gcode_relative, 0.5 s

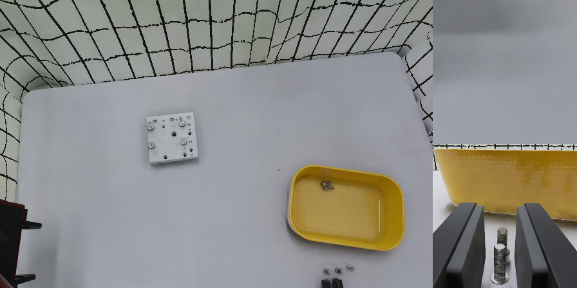R 266 -148 27, 100 3 3, 3 -100 0, 14. L 378 433 132, 0 0 -100, 100 -2 0, 78. Camera 376 111 720, 30 -5 -95, -7 -100 3

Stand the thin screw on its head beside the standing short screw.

T1 G91 G1 X-1.1 Y-0.2 Z21.5 A0.0 B0.0 C0.0 S12.8
